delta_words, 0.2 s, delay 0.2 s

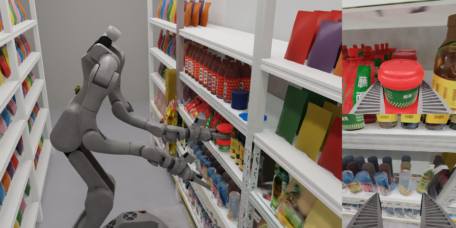R 182 958 1547, 75 61 26, 33 0 -94, 95. L 312 759 1750, 92 15 35, 36 1 -93, 82. Base. Camera 864, 0 34 94, 100 0 0

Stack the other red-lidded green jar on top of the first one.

R right 5 up 12 away 17 tipaway 1 ccw 2 tipright 3 open 1 L right 2 up 1 away 1 tipaway 0 close 22 B500500500
